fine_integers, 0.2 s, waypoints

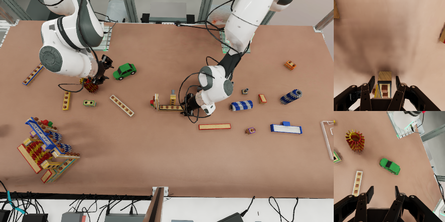R 403 -271 249, -45 11 -89, -76 47 44, 57. L 511 118 17, -2 -48 -88, 100 -4 0, 58. Camera 839 24 935, -32 0 -95, -1 100 0
40336,-27103,24904,13855,-23803,-4651,5731,51100,11832,1688,19791,19120,-5100,5819

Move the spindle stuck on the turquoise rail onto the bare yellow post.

40339,-27109,24900,13861,-23744,-4629,5748,51013,11837,1967,19817,19080,-5044,5851
